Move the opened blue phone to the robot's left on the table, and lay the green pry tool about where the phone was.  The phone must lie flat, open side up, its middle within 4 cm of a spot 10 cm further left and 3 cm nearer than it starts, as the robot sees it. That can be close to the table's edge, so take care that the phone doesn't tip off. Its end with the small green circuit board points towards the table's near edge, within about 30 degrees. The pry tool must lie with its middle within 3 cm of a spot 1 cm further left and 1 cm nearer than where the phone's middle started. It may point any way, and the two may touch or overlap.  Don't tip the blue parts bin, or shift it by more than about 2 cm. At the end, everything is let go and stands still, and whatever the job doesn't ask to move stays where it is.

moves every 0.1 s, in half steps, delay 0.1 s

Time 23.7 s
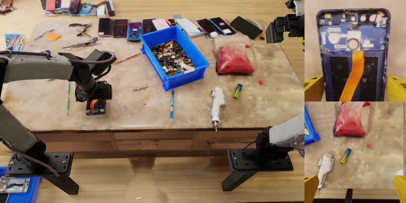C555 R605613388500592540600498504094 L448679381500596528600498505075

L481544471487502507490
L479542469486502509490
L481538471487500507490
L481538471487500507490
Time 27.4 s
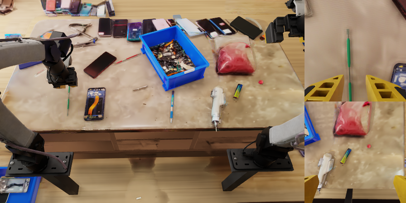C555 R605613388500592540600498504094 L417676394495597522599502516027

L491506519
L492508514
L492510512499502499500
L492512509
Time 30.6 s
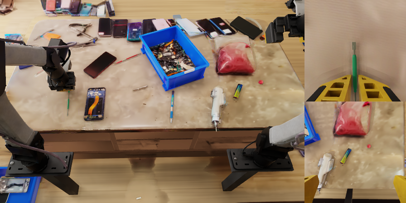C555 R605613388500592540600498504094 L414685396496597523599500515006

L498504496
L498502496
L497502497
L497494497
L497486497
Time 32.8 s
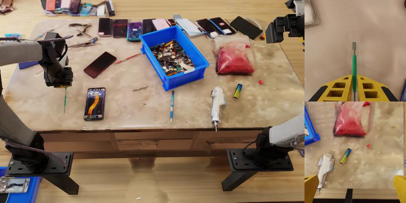C555 R605613388500592540600498504094 L414678396496597522599501516004

L528490499
L557476499
L551478502
L561484503503496500497
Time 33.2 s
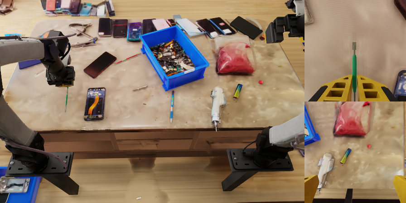C555 R605613388500592540600498504094 L418676395496598521599501514004

L568490498501492501497
L585490498501494501497
L562496499501492501497
L558506497499490501497
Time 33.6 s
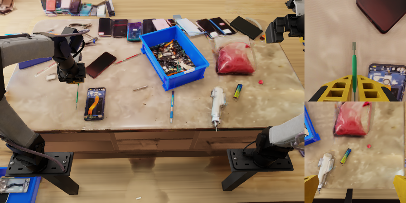C555 R605613388500592540600498504094 L430672396498597524599499511004

L565512496497490503497
L583512497497492503497
L562514496499492504497
L561514497499490504497
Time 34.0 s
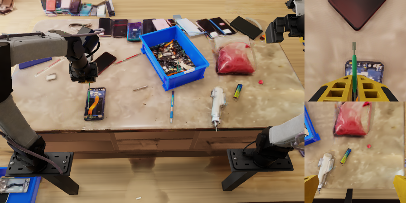C555 R605613388500592540600498504094 L441671396498597524599499511004

L566512497499490504497
L583512497499492504497
L562514496499492504497
L558528497499492504497
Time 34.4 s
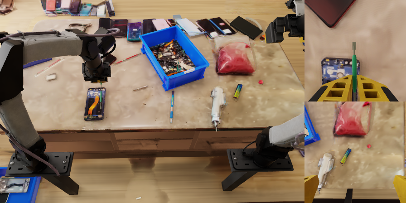C555 R605613388500592540600498504094 L453671396498597524599500511004

L554538496499492504497
L556542493499492504497
L549540495499494504497
L535528501502492504497
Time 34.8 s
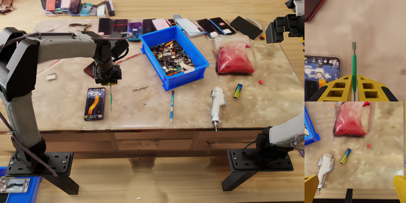C555 R605613388500592540600498504094 L462675395497597522599501512004

L521532501503494503497
L514536500503494503497
L507540496500496506497
L501546487497496509497
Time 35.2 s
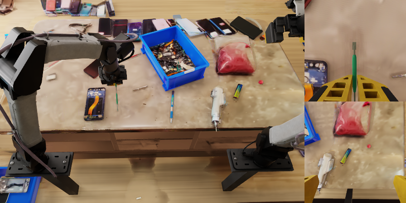C555 R605613388500592540600498504094 L466676397498597524599499514004

L501548487497496509497
L500548486496498507497
L494550483496498507497
L494550480495498509497
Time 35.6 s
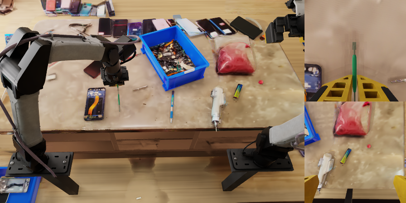C555 R605613388500592540600498504094 L467679398499597526599497514004

L490546476493498510497
L490544476493498510497
L490540476493498510497
L490540476493498510497
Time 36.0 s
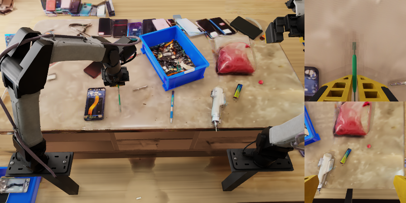C555 R605613388500592540600498504094 L468680398499597526599498514004

L490540476495498509497
L490540476495498509497
L490532482495498509497
L493518490497498506497
L497506497
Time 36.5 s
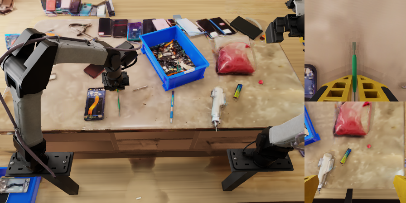C555 R605613388500592540600498504094 L466684396495597523599502514004

hold
hold
hold
L499500499500500500517
L499500499500500500517
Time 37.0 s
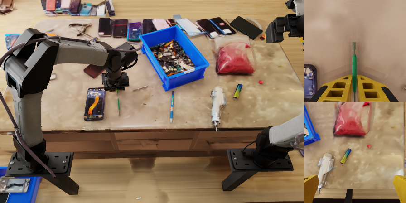C555 R605613388500592540600498504094 L466684396494597523599502515006

L500500500500500500512
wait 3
L509478508503500497500
L515458517506500494500
L515432517506500494500
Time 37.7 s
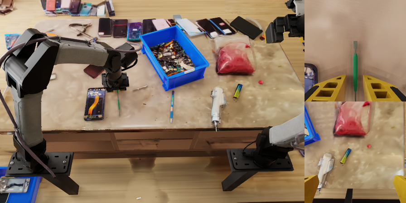C555 R605613388500592540600498504094 L466685395494597523599503515020

L516408518508500491500
L510384510508500491500
L504364501510500490500
L500360497511500488515
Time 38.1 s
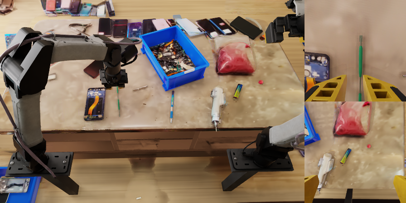C555 R605613388500592540600498504094 L464674393490598519599507515020

L500368494511500488515
L497394492510500490522
L498414493508500491516
L503438500508500491507
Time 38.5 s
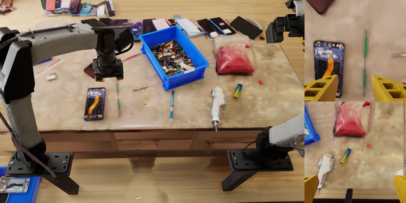C555 R605613388500592540600498504094 L462661390491598519599506515049

L507450507508500491500
L509458508508500491500
L509460508508500491500
L509462508508500491500
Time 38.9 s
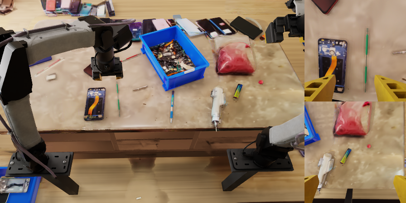C555 R605613388500592540600498504094 L461659390491598519599506515050

L509462508508500491500
L507466507508500491500
L506478503506500494500
L503490500
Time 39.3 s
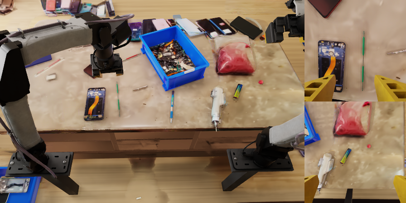C555 R605613388500592540600498504094 L462655391494597523599502515050

hold
hold
hold
hold
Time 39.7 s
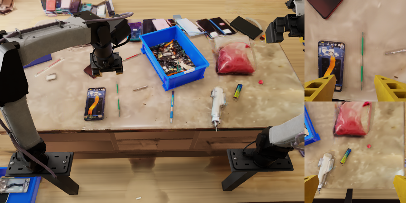C555 R605613388500592540600498504094 L463654391495597524599502515050

hold
hold
hold
hold
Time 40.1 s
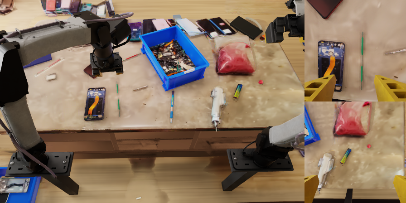C555 R605613388500592540600498504094 L463654391495597524599502515050

hold
hold
hold
hold
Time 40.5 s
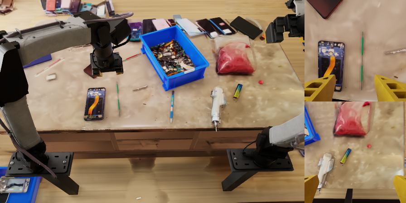C555 R605613388500592540600498504094 L463654391495597524599502515050

hold
hold
hold
hold
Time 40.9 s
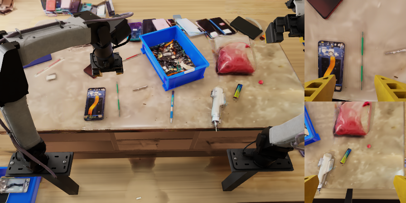C555 R605613388500592540600498504094 L463654391495597524599502515050

done
